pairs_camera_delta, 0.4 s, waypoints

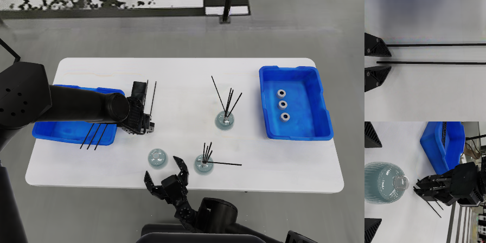R -84 150 830, -43 -56 71, 87 -46 16, 103. L -144 30 903, 4 22 98, 100 8 -6, 16. Camera 856, -3 -39 -92

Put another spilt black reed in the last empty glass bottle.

R: position x=-13 y=-19 z=+26 rotation rx=+0.0 ry=+0.0 rz=+0.1 grip=-4 | L: position x=+2 y=+2 z=+4 rotation rx=+0.5 ry=+0.4 rz=+0.5 grip=-7
